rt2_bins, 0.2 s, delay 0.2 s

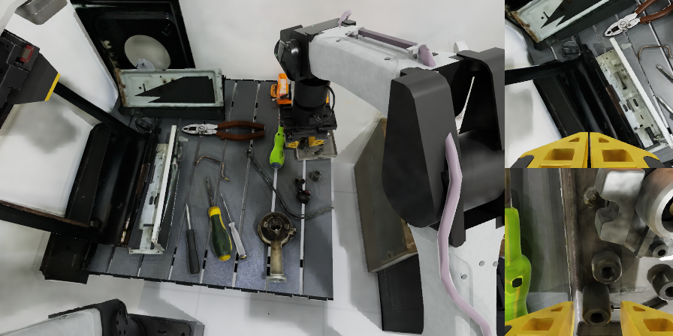R 400 -39 28, -2 -1 -100, 15 -99 1, 25. L 281 290 312, 45 -5 -89, -39 -91 -15, 0. Camera 55 2 558, 46 10 -88, 11 -99 -6

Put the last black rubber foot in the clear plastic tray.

0 113 122 132 131 126 104 157 128 128 128 128 128 128 255
